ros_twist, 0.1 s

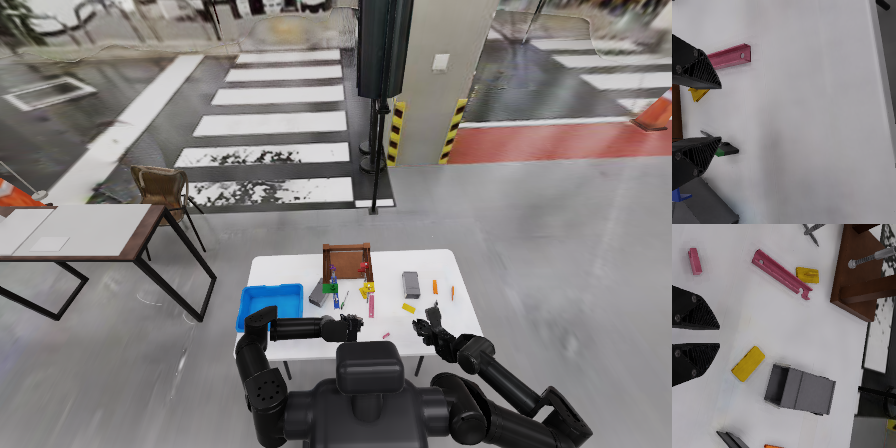R 364 -286 160, 65 17 -74, 26 -97 0, 12. L 405 -2 122, 49 -7 -87, 14 99 0, 43. Camera -84 47 1376, 65 1 -76, -2 -100 -3

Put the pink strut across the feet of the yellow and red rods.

right_twist: {linear: {x: 0.000, y: 0.000, z: 0.000}, angular: {x: 0.00, y: 0.00, z: 0.00}}
right_gripper: {position: 0.012}
left_twist: {linear: {x: 0.034, y: -0.042, z: -0.030}, angular: {x: 0.00, y: 0.00, z: 0.00}}
left_gripper: {position: 0.044}
